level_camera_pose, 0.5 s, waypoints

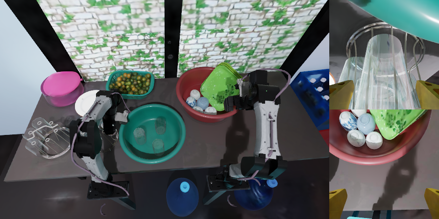R 330 686 494, -1 89 45, 100 -2 7, 94. L -342 867 494, -33 94 -10, 28 -1 -96, 75. Camera 995, -2 82 57, 100 3 0
R582672374499589545600498507094 L415717373467594490528499404075

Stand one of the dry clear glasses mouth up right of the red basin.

R581672374497589545600501506094 L415717373467594490528500404035
